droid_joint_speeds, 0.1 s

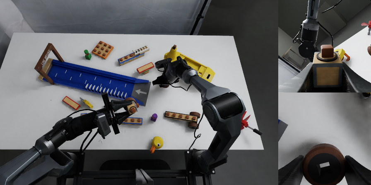R joints 37 115 -75 -3 46 4, 383 -159 50, 17 5 -98, 31 -95 0, 51. L joints -39 62 -24 53 -45 3, 176 21 269, 35 -94 -3, -67 -22 -71, 31. Camera -6 2 851, 38 -2 -92, -1 -100 2

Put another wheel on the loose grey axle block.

[-0.01, -0.01, 0.04, -0.06, -0.02, 0.03, 0.90, 0.02, -0.01, -0.03, -0.06, 0.06, 0.06, 1.00]
